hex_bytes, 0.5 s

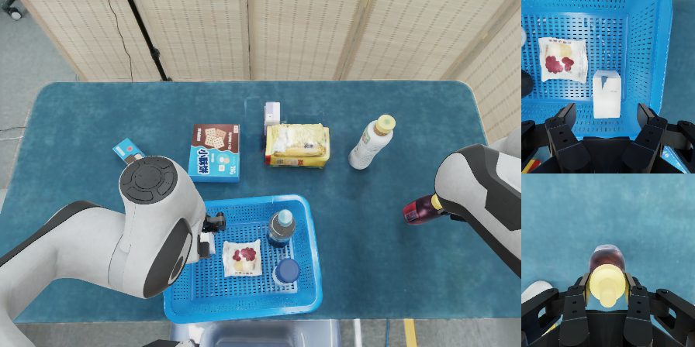R 406 655 193, 0 100 0, -1 0 -100, 36. L -134 691 132, 0 100 -1, -100 0 -9, 70. Camera 854, 1 93 36, 100 -1 0

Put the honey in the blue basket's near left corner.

8028037FD800800800FFD8008008008008008002CF
